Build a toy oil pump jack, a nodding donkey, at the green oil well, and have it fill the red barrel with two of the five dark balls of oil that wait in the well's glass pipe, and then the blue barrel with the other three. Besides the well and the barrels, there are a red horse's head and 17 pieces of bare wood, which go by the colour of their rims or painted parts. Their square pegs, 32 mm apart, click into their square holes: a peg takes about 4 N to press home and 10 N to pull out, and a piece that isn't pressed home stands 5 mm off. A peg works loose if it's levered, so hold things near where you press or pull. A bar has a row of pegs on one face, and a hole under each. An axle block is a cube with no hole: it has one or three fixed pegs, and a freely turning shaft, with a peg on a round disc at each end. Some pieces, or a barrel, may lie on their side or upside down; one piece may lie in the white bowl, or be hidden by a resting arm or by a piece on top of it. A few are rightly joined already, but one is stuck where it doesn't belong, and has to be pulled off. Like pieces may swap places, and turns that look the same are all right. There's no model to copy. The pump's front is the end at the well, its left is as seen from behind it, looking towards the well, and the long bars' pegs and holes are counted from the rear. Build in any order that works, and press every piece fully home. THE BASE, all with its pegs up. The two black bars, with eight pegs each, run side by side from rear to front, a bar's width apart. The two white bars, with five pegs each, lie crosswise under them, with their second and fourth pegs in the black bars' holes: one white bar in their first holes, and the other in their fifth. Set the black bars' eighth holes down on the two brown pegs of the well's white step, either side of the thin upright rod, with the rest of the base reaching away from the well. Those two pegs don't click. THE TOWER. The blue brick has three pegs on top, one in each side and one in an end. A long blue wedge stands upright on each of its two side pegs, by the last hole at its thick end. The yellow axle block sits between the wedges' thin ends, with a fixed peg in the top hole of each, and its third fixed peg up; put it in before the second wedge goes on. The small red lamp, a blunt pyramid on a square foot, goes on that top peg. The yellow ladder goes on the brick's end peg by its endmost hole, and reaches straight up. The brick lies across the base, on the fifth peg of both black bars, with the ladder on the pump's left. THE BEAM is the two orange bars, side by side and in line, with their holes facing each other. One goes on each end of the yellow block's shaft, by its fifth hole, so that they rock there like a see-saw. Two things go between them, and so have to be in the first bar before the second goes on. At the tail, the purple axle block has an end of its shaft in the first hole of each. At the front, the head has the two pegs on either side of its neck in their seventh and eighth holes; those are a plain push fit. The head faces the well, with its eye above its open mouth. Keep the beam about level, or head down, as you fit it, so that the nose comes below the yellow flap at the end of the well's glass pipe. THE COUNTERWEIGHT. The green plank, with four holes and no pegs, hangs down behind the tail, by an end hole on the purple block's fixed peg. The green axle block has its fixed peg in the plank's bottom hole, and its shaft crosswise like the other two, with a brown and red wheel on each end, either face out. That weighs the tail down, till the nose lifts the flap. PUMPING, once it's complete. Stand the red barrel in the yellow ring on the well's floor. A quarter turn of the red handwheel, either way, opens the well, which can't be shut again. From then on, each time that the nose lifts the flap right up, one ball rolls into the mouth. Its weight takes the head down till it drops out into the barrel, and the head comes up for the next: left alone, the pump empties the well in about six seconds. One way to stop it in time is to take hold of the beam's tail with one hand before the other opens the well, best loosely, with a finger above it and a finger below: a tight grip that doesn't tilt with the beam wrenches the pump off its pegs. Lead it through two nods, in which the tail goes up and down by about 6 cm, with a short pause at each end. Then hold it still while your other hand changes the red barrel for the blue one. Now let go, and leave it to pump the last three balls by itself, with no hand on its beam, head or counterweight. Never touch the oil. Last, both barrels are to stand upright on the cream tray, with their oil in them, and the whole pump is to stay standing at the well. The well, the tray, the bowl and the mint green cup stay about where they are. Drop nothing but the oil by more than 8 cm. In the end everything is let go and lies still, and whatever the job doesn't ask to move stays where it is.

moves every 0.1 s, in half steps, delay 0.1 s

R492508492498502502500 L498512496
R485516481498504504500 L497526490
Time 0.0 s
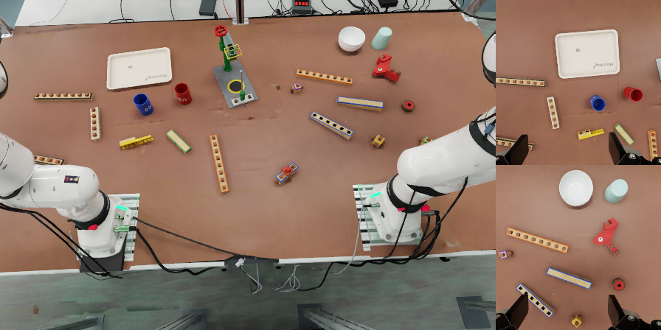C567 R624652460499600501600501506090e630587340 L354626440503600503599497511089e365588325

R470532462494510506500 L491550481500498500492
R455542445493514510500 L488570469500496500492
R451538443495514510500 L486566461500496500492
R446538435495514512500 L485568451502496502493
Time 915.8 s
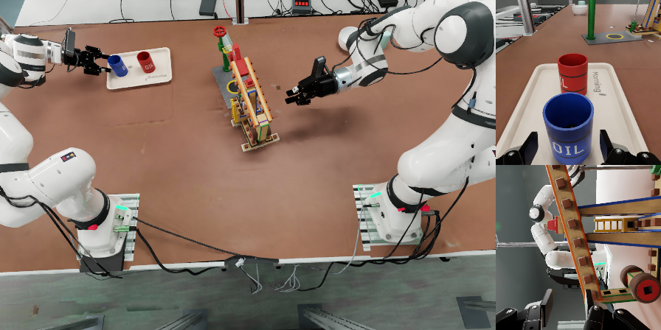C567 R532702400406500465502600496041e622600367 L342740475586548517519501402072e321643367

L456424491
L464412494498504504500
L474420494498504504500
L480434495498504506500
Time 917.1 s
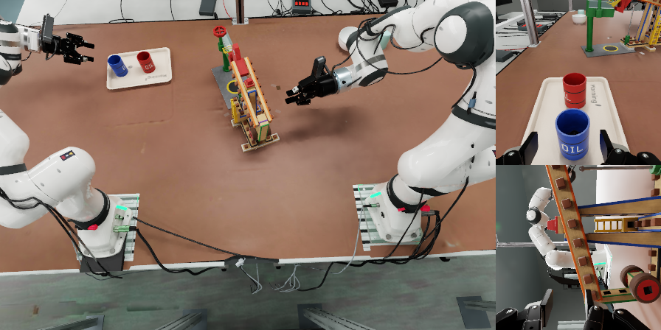C567 R532702400406500465502600496041e622600367 L333723473586548516518500402072e320637363

hold
hold
hold
hold
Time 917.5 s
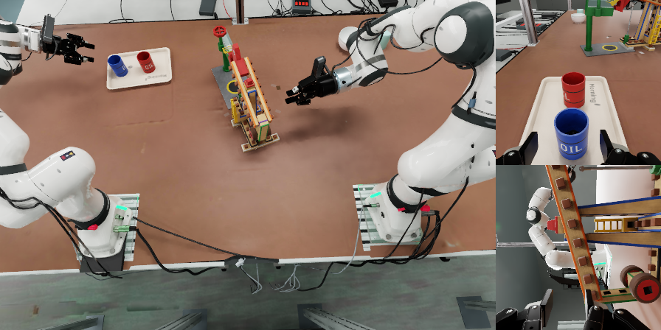C567 R532702400406500465502600496041e622600367 L334723473586549515518500402072e320637363

L498498502
hold
hold
hold
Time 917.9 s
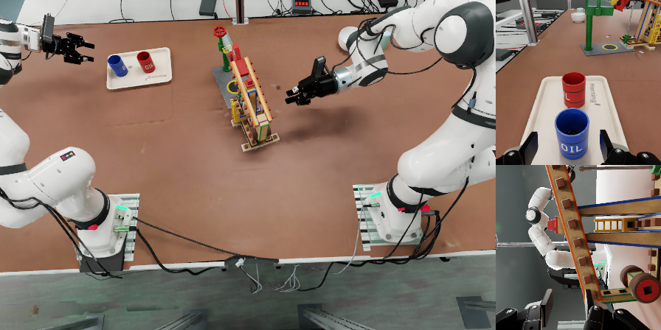C567 R532702400406500465502600496041e622600367 L334723473586549515518500402072e320636363

hold
hold
hold
hold
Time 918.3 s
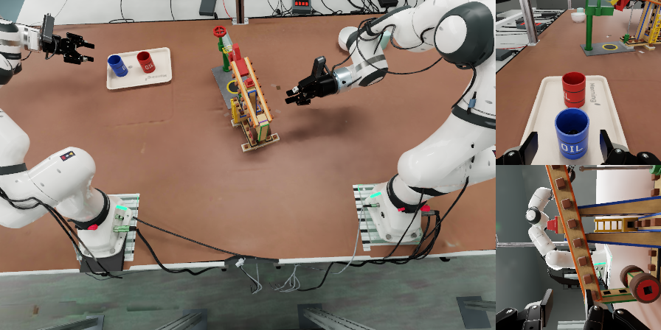C567 R532702400406500465502600496041e622600367 L334723473586549515518500402072e320636363

hold
hold
hold
hold
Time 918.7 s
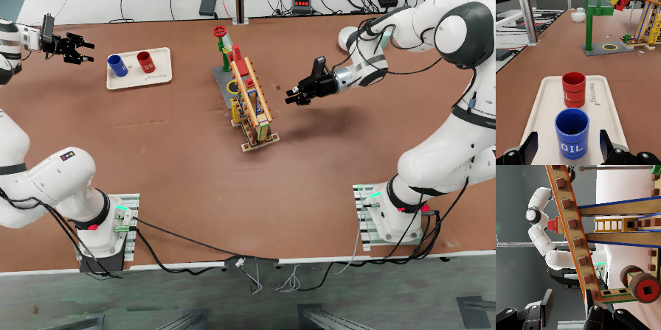C567 R532702400406500465502600496041e622600367 L334723473586549515518500402072e320636363

hold
hold
hold
hold
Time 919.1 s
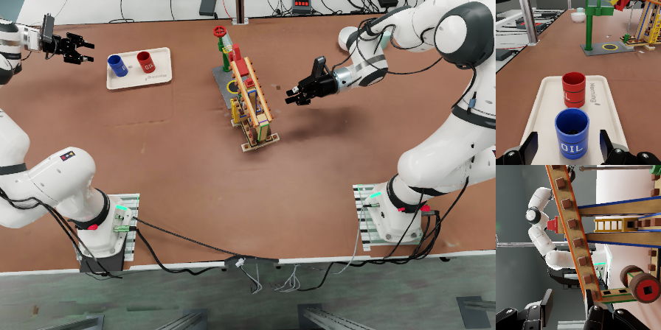C567 R532702400406500465502600496041e622600367 L334723473586549515518500402072e320636363

done
